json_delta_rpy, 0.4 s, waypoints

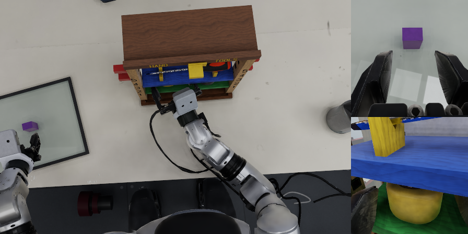R 367 27 98, 93 35 0, 35 -93 0, 79. L 247 396 59, 71 15 -68, 20 -98 -1, 45. Camera 138 26 831, 17 -1 -99, -8 -100 0

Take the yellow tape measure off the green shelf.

{"right": {"position": {"x": 0.1, "y": 0.0, "z": 0.1}, "grip": 0.45}, "left": {"position": {"x": 0.1, "y": 0.1, "z": 0.0}, "rotation": {"roll": 0.0, "pitch": 0.0, "yaw": -0.1}, "grip": 0.55}}
